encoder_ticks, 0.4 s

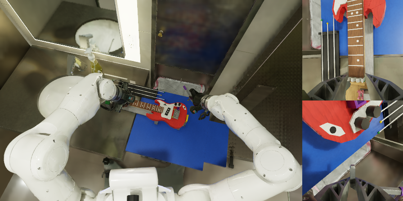R joints -117 42 93 -103 9 -17 15, 521 -285 126, 54 29 -79, 52 63 58, 5. L joints -65 -84 74 -96 -85 -9 -42, 484 53 194, 26 -31 -91, -89 28 -35, 25. Camera 40 -39 1083, 44 -2 -90, -2 -100 1
721,2523,3104,875,2156,1851,2214,5,1305,1098,2892,952,1082,1945,1568,25

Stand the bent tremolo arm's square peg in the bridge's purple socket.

774,2477,3076,826,1928,1833,2102,0,1314,1117,2857,949,1211,1809,1605,20
